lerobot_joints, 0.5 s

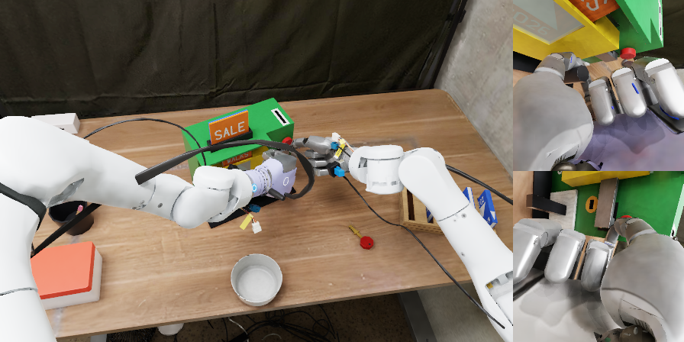R joints -31 -31 -20 -105 72 -57 -40, 657 -105 190, 39 88 -27, -36 42 83, 0, tips -53 -158 222, -53 -162 224, -30 -142 132, -9 -145 129, 10 -152 121. L joints -55 22 149 -105 57 24 0, 606 -25 155, 85 19 -50, 21 -98 -1, 0, tips -47 169 208, -48 176 211, -24 157 120, -4 160 116, 15 165 107. Camera 35 94 876, 62 -11 -77, -18 -98 0
{"right_j1.pos": -31.5, "right_j2.pos": -30.9, "right_j3.pos": -20.0, "right_j4.pos": -105.2, "right_j5.pos": 71.8, "right_j6.pos": -57.0, "right_j7.pos": -40.4, "right_grip.pos": 0, "right_thumb_x.pos": -52.8, "right_thumb_y.pos": -158.1, "right_thumb_z.pos": 222.2, "right_index_x.pos": -52.9, "right_index_y.pos": -162.1, "right_index_z.pos": 224.2, "right_middle_x.pos": -30.1, "right_middle_y.pos": -142.0, "right_middle_z.pos": 132.1, "right_ring_x.pos": -9.4, "right_ring_y.pos": -144.7, "right_ring_z.pos": 128.6, "right_little_x.pos": 9.5, "right_little_y.pos": -152.0, "right_little_z.pos": 120.9, "left_j1.pos": -55.1, "left_j2.pos": 21.6, "left_j3.pos": 148.7, "left_j4.pos": -104.9, "left_j5.pos": 57.2, "left_j6.pos": 23.9, "left_j7.pos": -0.3, "left_grip.pos": 0, "left_thumb_x.pos": -46.9, "left_thumb_y.pos": 169.1, "left_thumb_z.pos": 207.9, "left_index_x.pos": -48.4, "left_index_y.pos": 175.7, "left_index_z.pos": 210.8, "left_middle_x.pos": -24.5, "left_middle_y.pos": 157.5, "left_middle_z.pos": 119.7, "left_ring_x.pos": -3.6, "left_ring_y.pos": 159.5, "left_ring_z.pos": 115.9, "left_little_x.pos": 15.3, "left_little_y.pos": 165.5, "left_little_z.pos": 107.4}

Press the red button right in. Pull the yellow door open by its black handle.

{"right_j1.pos": -31.3, "right_j2.pos": -30.6, "right_j3.pos": -20.1, "right_j4.pos": -105.1, "right_j5.pos": 71.7, "right_j6.pos": -56.7, "right_j7.pos": -40.1, "right_grip.pos": 0, "right_thumb_x.pos": -52.8, "right_thumb_y.pos": -158.1, "right_thumb_z.pos": 222.2, "right_index_x.pos": -52.9, "right_index_y.pos": -162.1, "right_index_z.pos": 224.2, "right_middle_x.pos": -30.1, "right_middle_y.pos": -142.0, "right_middle_z.pos": 132.1, "right_ring_x.pos": -9.4, "right_ring_y.pos": -144.7, "right_ring_z.pos": 128.5, "right_little_x.pos": 9.5, "right_little_y.pos": -152.0, "right_little_z.pos": 120.9, "left_j1.pos": -56.1, "left_j2.pos": 22.8, "left_j3.pos": 149.9, "left_j4.pos": -108.1, "left_j5.pos": 59.6, "left_j6.pos": 25.6, "left_j7.pos": -0.3, "left_grip.pos": 0, "left_thumb_x.pos": -46.9, "left_thumb_y.pos": 169.1, "left_thumb_z.pos": 207.9, "left_index_x.pos": -48.6, "left_index_y.pos": 176.1, "left_index_z.pos": 211.0, "left_middle_x.pos": -24.5, "left_middle_y.pos": 157.5, "left_middle_z.pos": 119.7, "left_ring_x.pos": -3.6, "left_ring_y.pos": 159.5, "left_ring_z.pos": 116.0, "left_little_x.pos": 15.3, "left_little_y.pos": 165.5, "left_little_z.pos": 107.4}
